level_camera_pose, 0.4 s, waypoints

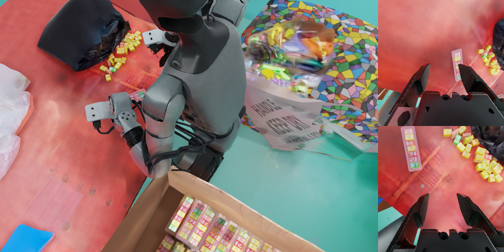R -102 968 707, -44 89 -12, -25 1 97, 55. L -232 958 479, -29 92 26, -18 -32 93, 56. Camera 1047, 0 91 42, 100 0 0
R474742427456589488475501597055 L442739370471592526482468593056

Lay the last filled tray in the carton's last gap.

R474742427456589488475501597056 L442745384483596521470475592056
